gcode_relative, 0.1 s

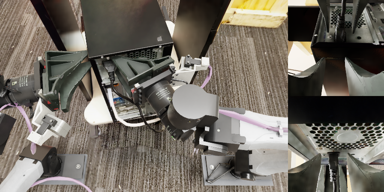R 173 58 527, 85 53 1, 0 2 -100, 44. L 175 134 537, 26 -96 2, -1 -2 -100, 34. Camera -75 9 895, 43 0 -90, 0 -100 1

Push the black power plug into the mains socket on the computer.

T1 G91 G1 X-1.0 Y-2.3 Z0.1 A0.0 B0.0 C0.0 S45.3
T2 G91 G1 X-0.2 Y0.6 Z0.2 A0.0 B0.0 C0.0 S34.3
